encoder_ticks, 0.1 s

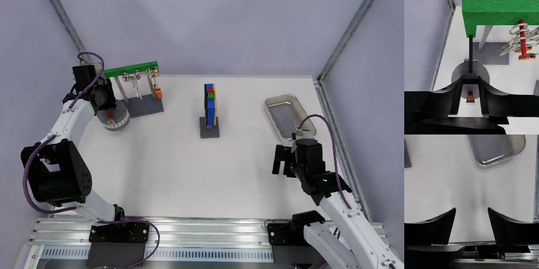R joints 12 43 29 -32 11 11, 223 -283 104, 71 -4 -71, -6 -100 0, 84. L joints 10 95 76 -22 -4 -3, 443 395 178, 72 20 -67, 26 -97 -1, 36. Camera -110 12 854, 52 2 -85, 2 -100 -1
2180,2537,2374,1689,2170,2177,84,2157,3128,2909,1792,1999,2018,36

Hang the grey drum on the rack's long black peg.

2180,2537,2374,1689,2170,2177,84,2159,3124,2914,1799,2006,2020,0
